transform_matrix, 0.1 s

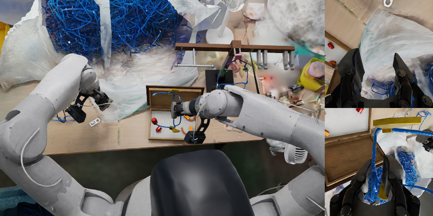R 366 12 220, 16 57 -81, -16 82 55, 17. L 422 301 150, -4 -9 -99, 64 76 -9, 55. Camera 45 54 1144, 34 0 -94, 2 -100 0
right matrix: -0.975 -0.157 0.157 0.366 -0.040 0.820 0.571 0.012 -0.218 0.550 -0.806 0.220; gripper: 0.017
left matrix: -0.767 0.641 -0.035 0.422 0.641 0.762 -0.094 0.301 -0.033 -0.094 -0.995 0.150; gripper: 0.055

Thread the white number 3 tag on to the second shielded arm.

right matrix: -0.975 -0.158 0.158 0.366 -0.040 0.820 0.571 0.013 -0.220 0.551 -0.805 0.220; gripper: 0.000
left matrix: -0.714 0.700 -0.034 0.406 0.700 0.712 -0.055 0.325 -0.014 -0.063 -0.998 0.128; gripper: 0.057
